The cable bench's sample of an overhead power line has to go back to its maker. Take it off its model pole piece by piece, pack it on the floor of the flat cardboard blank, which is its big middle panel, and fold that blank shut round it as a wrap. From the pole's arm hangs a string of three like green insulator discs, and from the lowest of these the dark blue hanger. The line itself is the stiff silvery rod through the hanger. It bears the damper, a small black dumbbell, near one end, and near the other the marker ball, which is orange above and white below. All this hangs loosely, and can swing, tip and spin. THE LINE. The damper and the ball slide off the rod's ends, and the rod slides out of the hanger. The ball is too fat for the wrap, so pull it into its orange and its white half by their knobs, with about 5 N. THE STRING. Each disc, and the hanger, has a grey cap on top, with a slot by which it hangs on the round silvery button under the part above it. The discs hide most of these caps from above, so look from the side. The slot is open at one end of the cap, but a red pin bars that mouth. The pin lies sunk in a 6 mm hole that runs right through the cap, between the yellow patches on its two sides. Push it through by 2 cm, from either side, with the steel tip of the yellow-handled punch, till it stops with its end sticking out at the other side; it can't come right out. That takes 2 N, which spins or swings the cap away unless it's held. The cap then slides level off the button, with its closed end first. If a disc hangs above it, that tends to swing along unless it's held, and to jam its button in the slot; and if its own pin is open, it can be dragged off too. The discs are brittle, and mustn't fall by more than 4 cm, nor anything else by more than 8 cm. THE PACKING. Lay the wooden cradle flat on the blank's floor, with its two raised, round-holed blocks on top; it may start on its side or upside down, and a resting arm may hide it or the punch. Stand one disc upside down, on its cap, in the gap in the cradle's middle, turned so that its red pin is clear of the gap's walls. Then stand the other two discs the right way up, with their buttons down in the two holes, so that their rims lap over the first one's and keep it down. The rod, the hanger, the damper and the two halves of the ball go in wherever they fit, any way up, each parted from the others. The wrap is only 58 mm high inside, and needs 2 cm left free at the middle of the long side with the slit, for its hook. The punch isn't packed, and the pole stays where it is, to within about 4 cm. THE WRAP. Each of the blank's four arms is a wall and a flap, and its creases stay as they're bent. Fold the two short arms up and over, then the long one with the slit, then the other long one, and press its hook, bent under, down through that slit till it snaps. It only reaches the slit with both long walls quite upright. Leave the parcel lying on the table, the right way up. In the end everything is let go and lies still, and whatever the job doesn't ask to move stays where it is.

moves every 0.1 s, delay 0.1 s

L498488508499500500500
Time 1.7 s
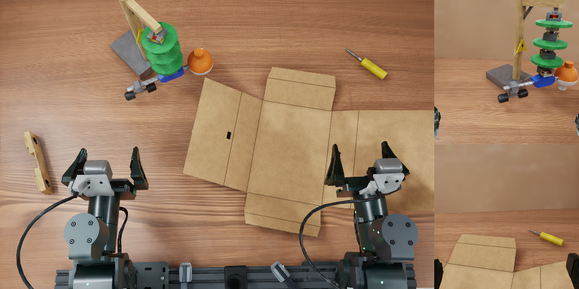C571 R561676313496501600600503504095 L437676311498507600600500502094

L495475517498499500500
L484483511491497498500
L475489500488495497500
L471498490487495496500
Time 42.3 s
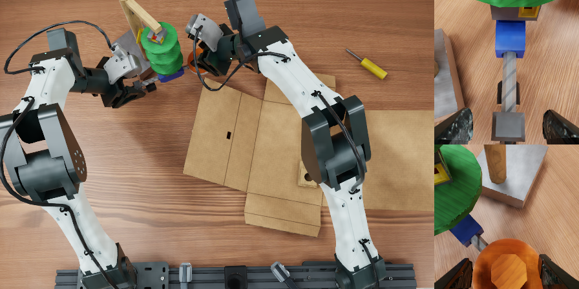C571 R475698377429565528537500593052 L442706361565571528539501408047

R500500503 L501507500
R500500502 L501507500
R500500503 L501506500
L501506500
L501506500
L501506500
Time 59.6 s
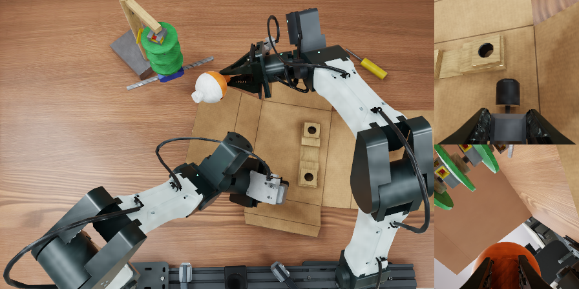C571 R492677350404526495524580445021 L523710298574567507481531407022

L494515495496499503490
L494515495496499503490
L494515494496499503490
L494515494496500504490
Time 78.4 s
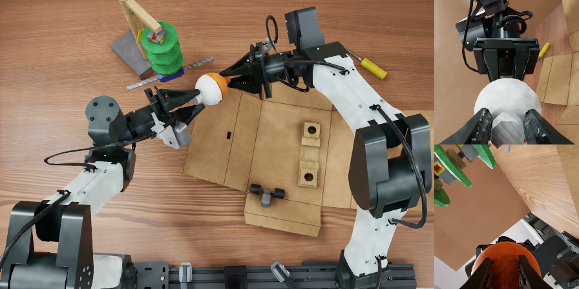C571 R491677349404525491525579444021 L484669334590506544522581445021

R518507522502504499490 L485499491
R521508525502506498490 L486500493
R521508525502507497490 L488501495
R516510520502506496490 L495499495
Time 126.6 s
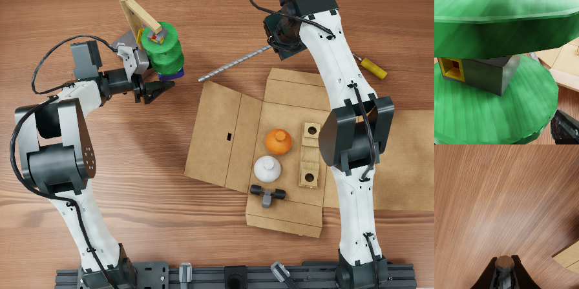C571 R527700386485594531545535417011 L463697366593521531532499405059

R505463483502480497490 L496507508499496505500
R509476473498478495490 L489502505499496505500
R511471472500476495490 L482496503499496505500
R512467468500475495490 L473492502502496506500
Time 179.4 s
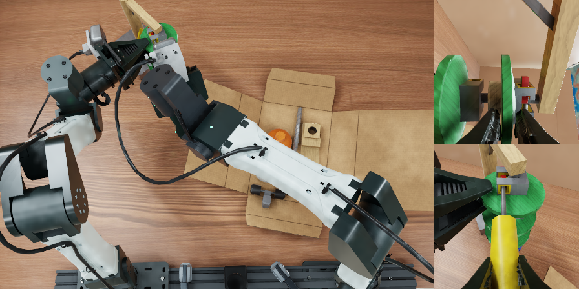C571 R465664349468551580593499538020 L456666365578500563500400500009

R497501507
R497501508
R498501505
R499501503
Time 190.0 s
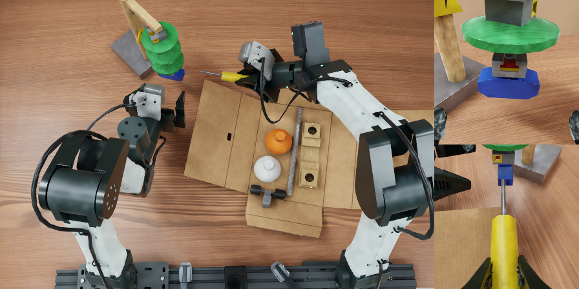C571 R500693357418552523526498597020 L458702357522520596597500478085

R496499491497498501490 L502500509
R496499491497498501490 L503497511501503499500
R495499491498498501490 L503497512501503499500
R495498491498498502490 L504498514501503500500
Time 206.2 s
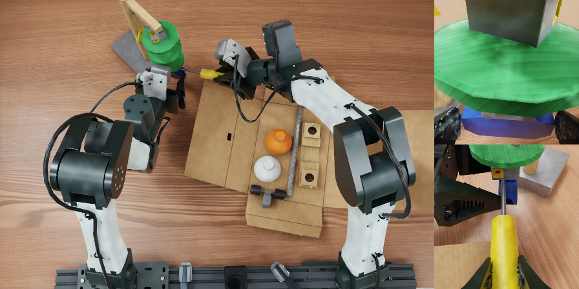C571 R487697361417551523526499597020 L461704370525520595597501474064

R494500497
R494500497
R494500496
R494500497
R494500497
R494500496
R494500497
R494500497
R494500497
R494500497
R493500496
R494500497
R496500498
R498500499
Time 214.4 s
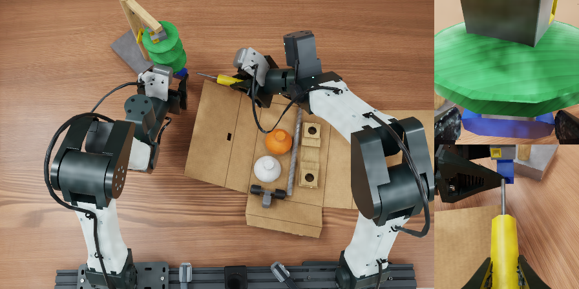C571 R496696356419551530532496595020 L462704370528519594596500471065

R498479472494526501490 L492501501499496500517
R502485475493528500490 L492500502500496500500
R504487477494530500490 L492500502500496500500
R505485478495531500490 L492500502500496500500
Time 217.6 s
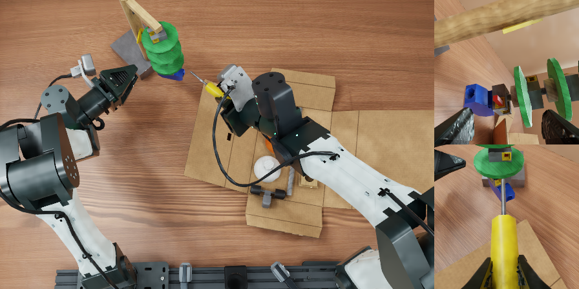C571 R490684343438552559569500573020 L443691364573506568522404484043

L488492511487506485495
L493493507490504489494
L498493505494502492494
L500493506496501494500
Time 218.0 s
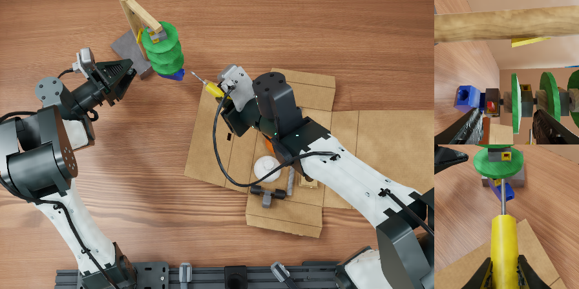C571 R491684343438552559569500573020 L442690366578503562507400496032

L502495507496500495500
L503493507497500496500
L504493507499500497500
L501493507
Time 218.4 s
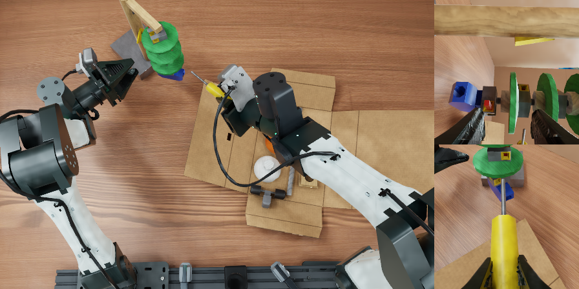C571 R491684343438552559569500573020 L443690366580502560501400501031

L498494507
L496494506
L496493506502498500500
L496493506502498500500
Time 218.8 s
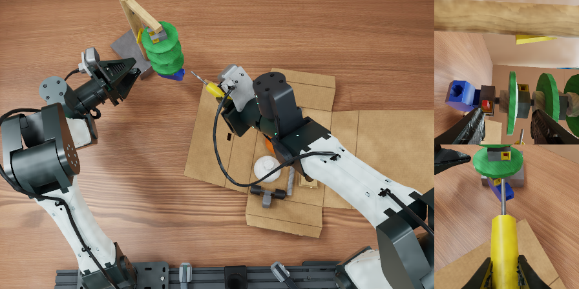C571 R491684343438552559569500573020 L444690366580501560500400502031

L496493506502498501500
L496494506502498501500
L496493506503498501500
L496493506503498501500
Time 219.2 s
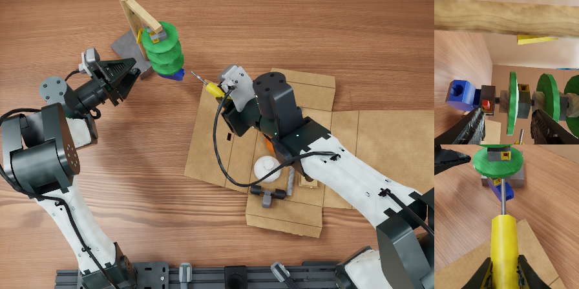C571 R491684343438552559569500573020 L444691366580501560499400503031

L496493506503498501500
L496493506503498501500
L496493506503498501500
L496493506503498501500
L503492505503498501500
L508492504503499501500
L511492503503499501500
L506492503503498501500
L503492503503497501500
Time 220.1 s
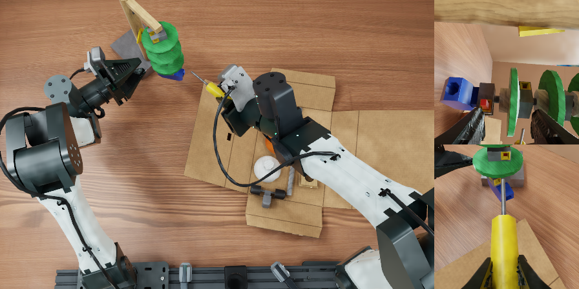C571 R491684343438552559569500573020 L448691366582501558500400503031

L503491502503497501500
L505491501503497501500
L507491500503497501500
L507491500503497501500
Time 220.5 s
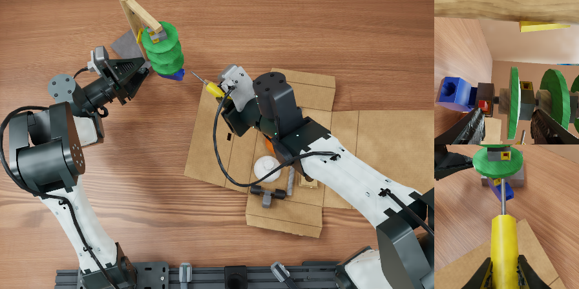C571 R491684343438552559569500573020 L450691367582501557500400503031

L504489500503497501500
L500488501503497501500
L498488501504496501500
L498487501504496501500
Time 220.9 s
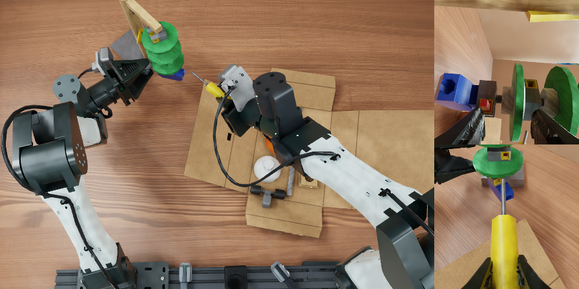C571 R491684343438552559569500573020 L452691366582502557499400504031

L498488501503497501500
L498488501503497501500
L498488501503497501500
L498488501503497501500
L498488501503497501500
L498488501503497501500
L498488501503497501500
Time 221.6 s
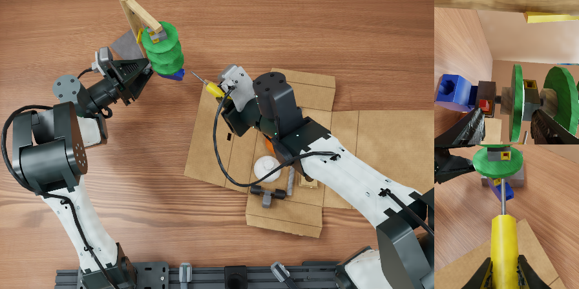C571 R491684343438552559569500573020 L452691366582501557499400503031

L498489500503497501500
L499493500
L499498500
hold
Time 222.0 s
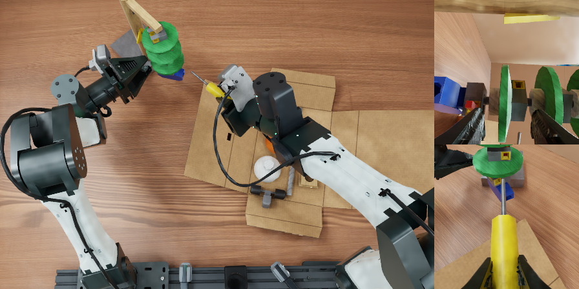C571 R491684343438552559569500573020 L451688367581501559500400501031

hold
L506500499500501500500
L511499499500503500500
L513499498500503500500
L509499499
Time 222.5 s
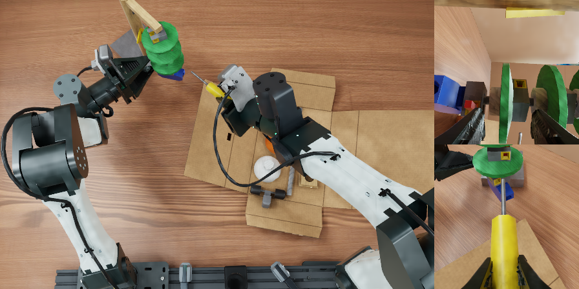C571 R491684343438552559569500573020 L453688366581501558500400501031

L507499499501502500500
L507499499
L508499499500502500500
L509499498500503500500
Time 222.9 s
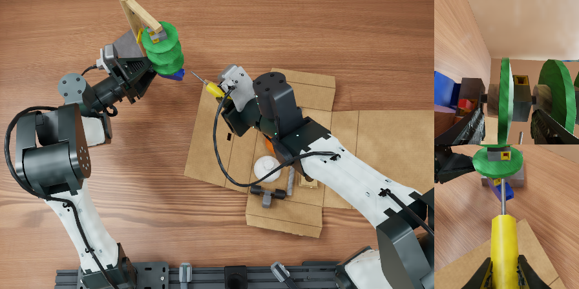C571 R491684343438552559569500573020 L456688366583501556500400501031

L509499498
L506499499
L504499499
hold
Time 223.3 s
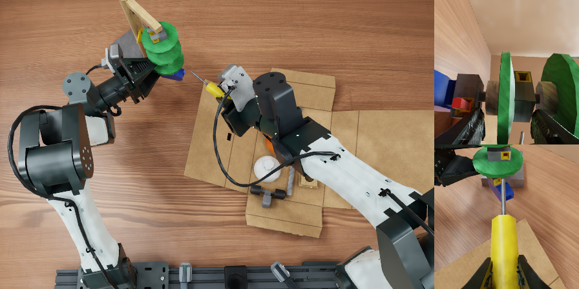C571 R491684343438552559569500573020 L459688366584501554500400501031

hold
hold
L500499500500500500470
L500499500500500500470
L500499500500500500491
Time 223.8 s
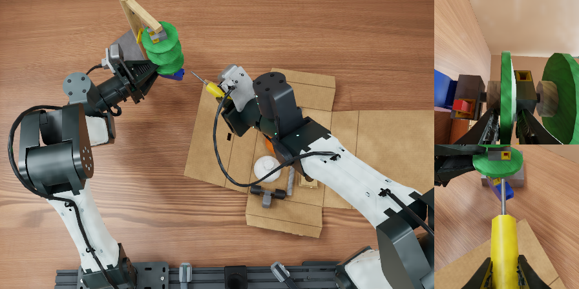C571 R491684343438552559569500573020 L459688366584501554500400501011

L500499500500500500491
L500499500500500500491
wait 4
R496502509500498500490
R493503516500497500490
R490504521500496500490
R488501518500496501490
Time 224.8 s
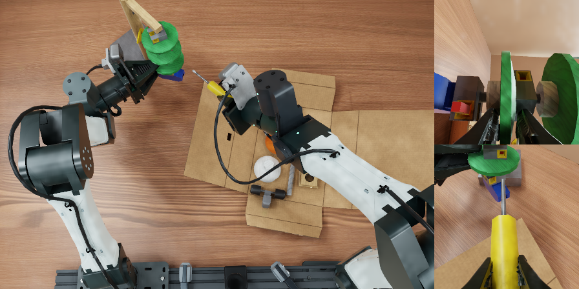C571 R491685345439552559569499573020 L459689366584501554500400501011

R486498514501496502490
R485496512501497502490
R484497513500497502490
R484497512
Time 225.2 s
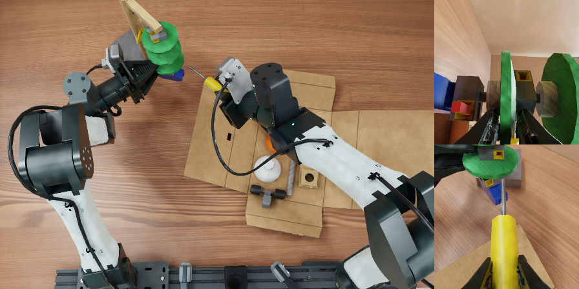C571 R490686348438553558568499574020 L459688366584501554500400501011

R484498511
R484499510
R483499510
R486498509
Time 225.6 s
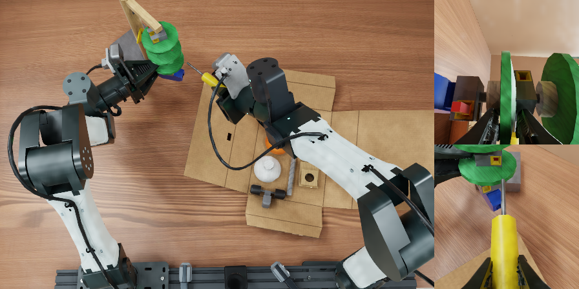C571 R488686351438553558567499574020 L459688366584501554500400501011

R488498507
R489497505
R489498504
R489498504
R489498504
R489498504
R489498504
R489498504
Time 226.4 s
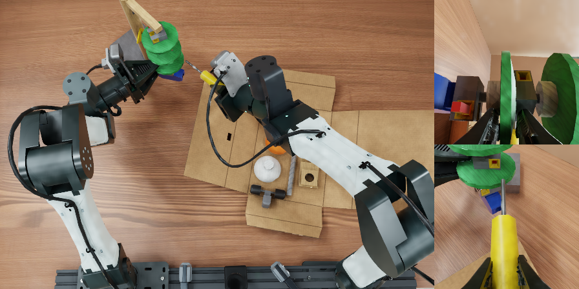C571 R487686352438552558568499574020 L459688366584501554500400501011

R491499502
R493499500
R495499499
R497499499
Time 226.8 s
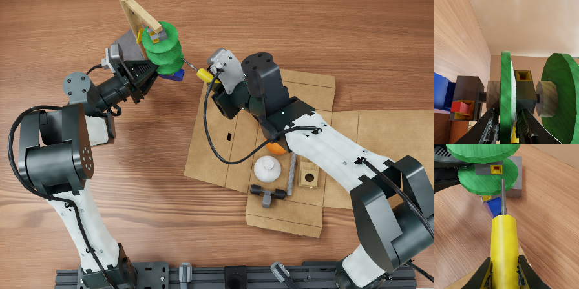C571 R485686353436552557567499575020 L459688366584501554500400501011

R498500500
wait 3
R496500500
R493500501
R492500502
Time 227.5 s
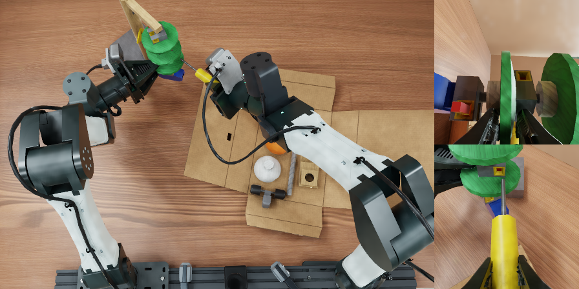C571 R485686353436552557566500575020 L459688366584501554500400501011

R493500502
R497500502
R500500502
R502500503
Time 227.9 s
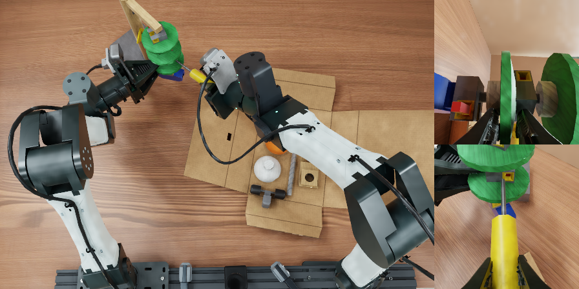C571 R481686353435551556565500576020 L459688366584501554500400501011

R502501503
R502501502
R503501502
R503501502
R503501502
R503501502
R503501502
R503501502
R502501502
R502501501
hold
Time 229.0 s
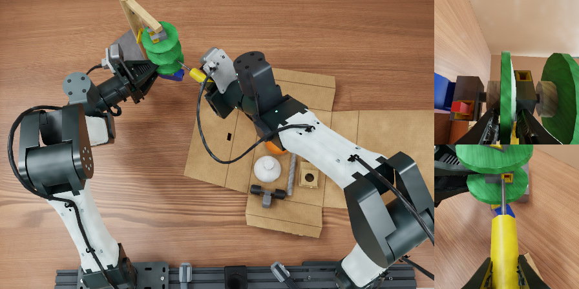C571 R481686353435551556566500576020 L459688366584501554500400501011

hold
hold
R502501501500502499490
R503502501
R502502501
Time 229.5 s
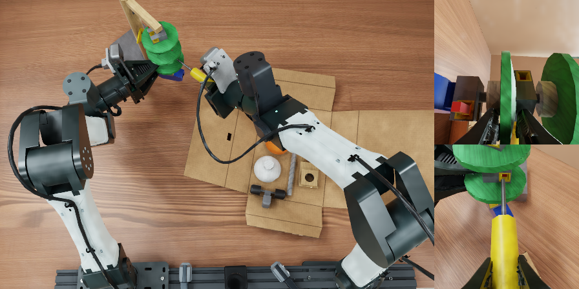C571 R482686354436552557566500575020 L459688366584501554500400501011

hold
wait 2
R499501501
R497501503
R495501504
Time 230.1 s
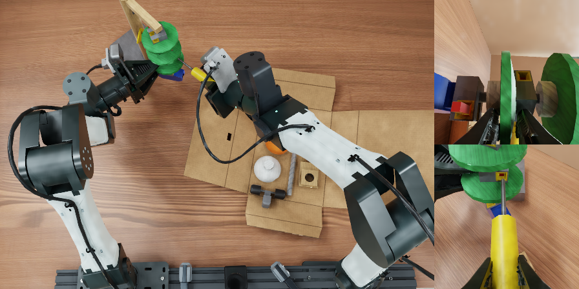C571 R482686354437552557567500574020 L459688366584501554500400501011

R494499505
R495498503
R497498502
R498499501
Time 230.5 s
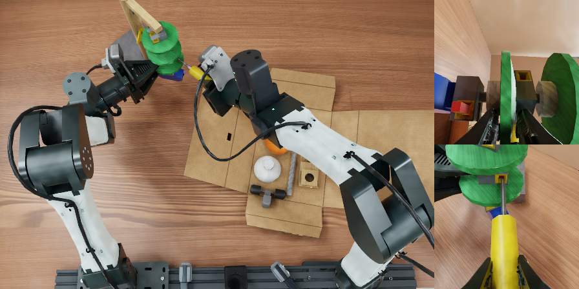C571 R481686355437552557567500574020 L459688366584501554500400501011

hold
R499499501
R499499501
R499499501
R499498501
R499498501
R499498501
R499498501
R499499501
R499499501
hold
R495499503
R492499506
R491499507
R492500506
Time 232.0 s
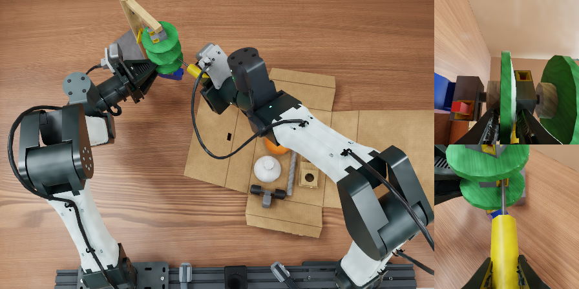C571 R479686357437552557567500574020 L458688366583501556500400501011

R492500505 L502500497
R492500505 L502500497
R491500505 L502500497
R492500504 L502500497
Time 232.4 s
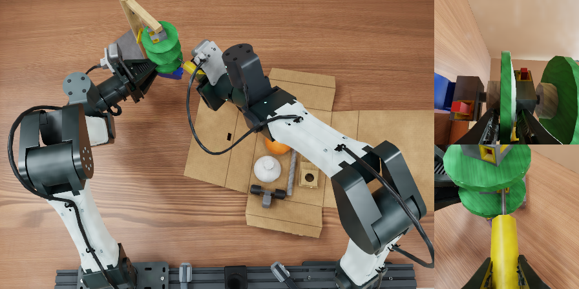C571 R477686358437552557567500574020 L458688367583501556500400501011

R494500502 L502500497
R496500501 L502500497
R497500500 L502500497
R498500500 L502500498
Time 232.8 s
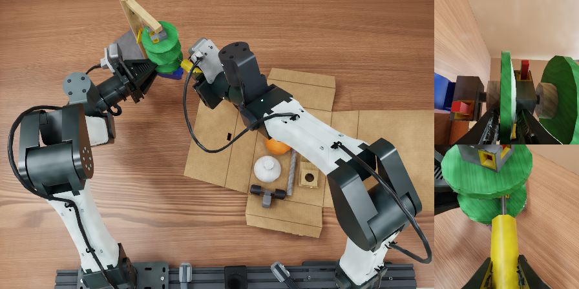C571 R476686359437552558567499574020 L458688366583501556500400501011

R498500500
R498500500
R498500500
R498500500
R498500500
R498500500
R498500500
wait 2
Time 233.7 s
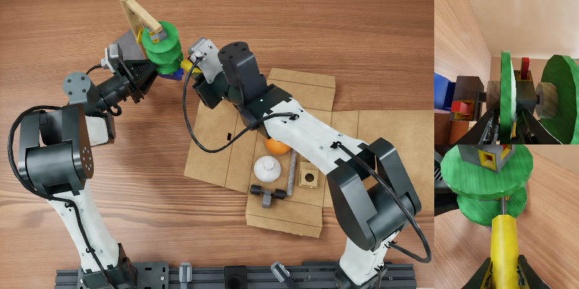C571 R476686359437552558567499574020 L458688366583501555500400501011

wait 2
R505500495
R511500490
R516501485
R521500481
R531500474
